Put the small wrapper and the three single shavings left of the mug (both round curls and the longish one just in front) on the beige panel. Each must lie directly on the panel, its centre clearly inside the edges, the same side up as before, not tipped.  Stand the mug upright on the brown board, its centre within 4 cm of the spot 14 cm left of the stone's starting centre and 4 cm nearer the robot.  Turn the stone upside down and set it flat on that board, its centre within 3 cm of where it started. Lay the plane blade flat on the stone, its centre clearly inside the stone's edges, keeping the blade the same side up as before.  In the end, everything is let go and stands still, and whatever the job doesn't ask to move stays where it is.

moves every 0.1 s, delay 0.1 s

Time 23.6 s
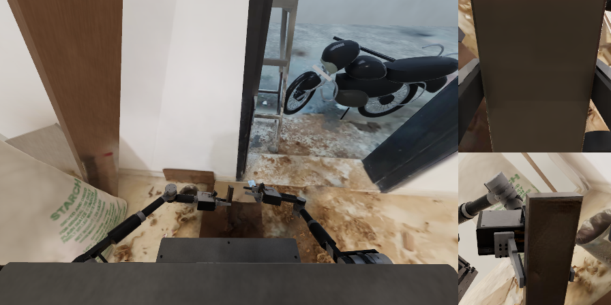C550 R520689341402488515502571571075e594649256 L501703330597524502519429432045e389648259 E500550

R494500500 L500487505503502484490
L499492506502501491490
L501495502501501495490
L501499502
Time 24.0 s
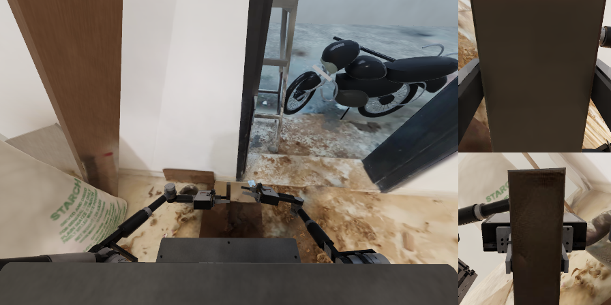C550 R517688341402488515502571571075e593649256 L501698332600502499501429430045e397647264 E500550

hold
hold
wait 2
R490501500
R481501500
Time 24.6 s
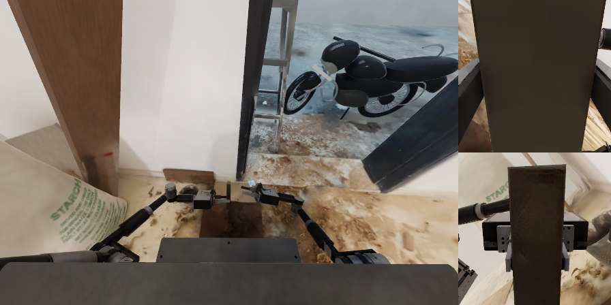C550 R517688341402488515502571571075e592649256 L501698332600502499500429430045e398647265 E500550

R474501499
R470501499501499500500
R471500499
R474500500
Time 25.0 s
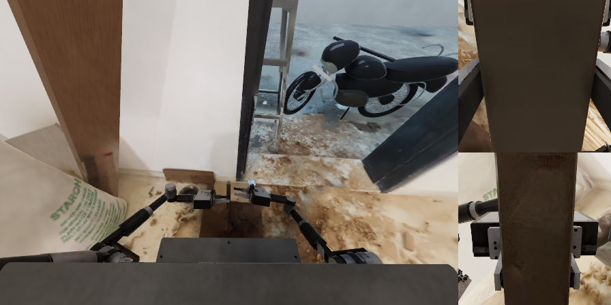C550 R506689340402488514502571571075e587648257 L501698332600501499500429430045e398647265 E500550

R480500500
R484500500
R492500500500500500460
R498499500500500500460
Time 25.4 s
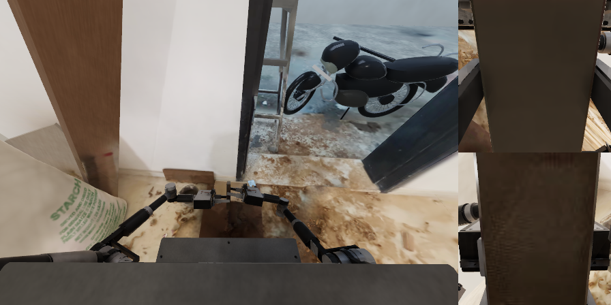C550 R498689340402488515502571571062e582647258 L501698332600501499500429430045e398647265 E500550

R500500500500500500460
R500501500500500500460
R500501500500500500460
R500500500500500500460
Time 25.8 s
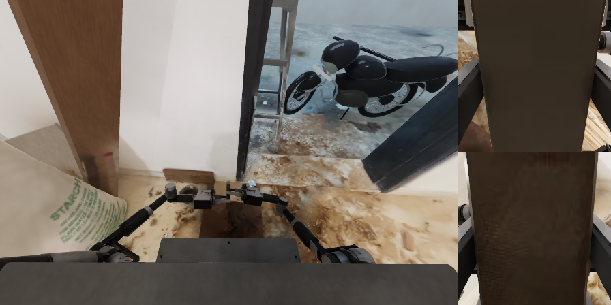C550 R497689341402488515502571570046e582647258 L501698332600501499500429429045e398647265 E500550

hold
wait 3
L500501500500500500519
L500501500500500500519
L500500500500500501513
